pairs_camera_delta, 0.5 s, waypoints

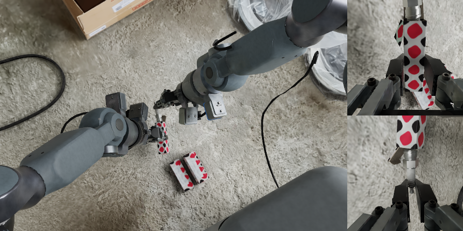R -44 -23 1449, -57 26 78, -79 12 -61, 10. L -32 61 1436, 42 11 90, 90 -19 -39, 23. Camera 1476, 0 -17 -99

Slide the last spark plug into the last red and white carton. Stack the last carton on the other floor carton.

R: position x=-3 y=+7 z=+0 rotation rx=-0.8 ry=-0.8 rz=-4.3 grip=-10 | L: position x=+0 y=+0 z=+0 rotation rx=+0.1 ry=+0.0 rz=-0.1 grip=-5
